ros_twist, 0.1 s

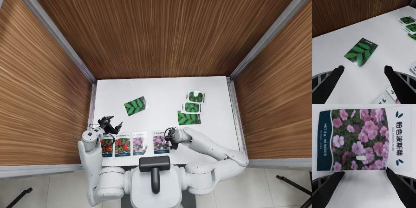R 223 -111 14, 0 29 -96, 100 2 0, 82. L 361 239 201, 60 -43 -67, -58 -81 0, 78. Camera 76 -16 1301, 33 -1 -95, -6 -100 -1

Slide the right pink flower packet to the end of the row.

right_twist: {linear: {x: -0.002, y: 0.054, z: 0.000}, angular: {x: 0.00, y: 0.00, z: 0.00}}
right_gripper: {position: 0.082}
left_twist: {linear: {x: 0.000, y: 0.000, z: 0.000}, angular: {x: 0.00, y: 0.00, z: 0.00}}
left_gripper: {position: 0.078}
